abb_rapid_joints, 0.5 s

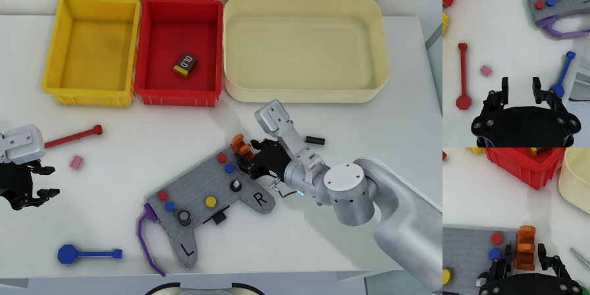R joints 38 49 -57 -107 63 40 -7, 469 -75 57, 52 53 -67, 68 -73 -5, 37. L joints -120 86 122 -112 -44 30 -58, 368 274 160, 21 -51 -83, -93 -36 -2, 33. Camera 162 5 857, 37 -3 -93, 2 -100 3
T_ROB_R: MoveAbsJ [38.1,49.2,-56.6,-107.2,63.2,40.4,-7.2], vmax, fine, tool0;
T_ROB_R: g_MoveTo 37.4;
T_ROB_L: MoveAbsJ [-120.2,86.0,122.4,-111.6,-44.0,30.5,-57.6], vmax, fine, tool0;
T_ROB_L: g_MoveTo 32.5;

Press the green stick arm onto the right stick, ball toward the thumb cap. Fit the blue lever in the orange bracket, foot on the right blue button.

T_ROB_R: MoveAbsJ [60.4,57.6,-65.2,-105.4,64.6,68.1,9.9], vmax, fine, tool0;
T_ROB_R: g_MoveTo 38.1;
T_ROB_L: MoveAbsJ [-112.2,90.1,130.4,-116.3,-30.1,12.5,-59.0], vmax, fine, tool0;
T_ROB_L: g_MoveTo 21.2;
